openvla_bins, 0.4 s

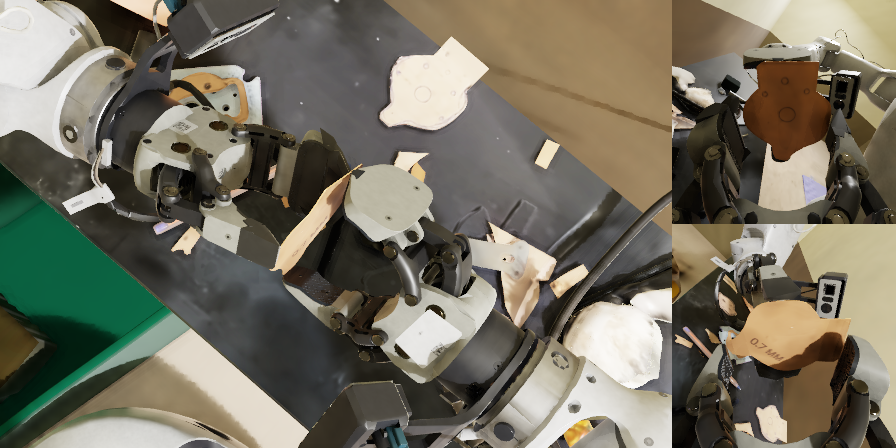R -9 3 591, -78 -62 9, 43 -63 -65, 92. L -18 -2 588, 84 44 -32, -51 42 -75, 72. Camera 774, 0 -20 -98

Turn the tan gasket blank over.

128 128 128 127 129 127 255 128 128 128 128 128 128 127
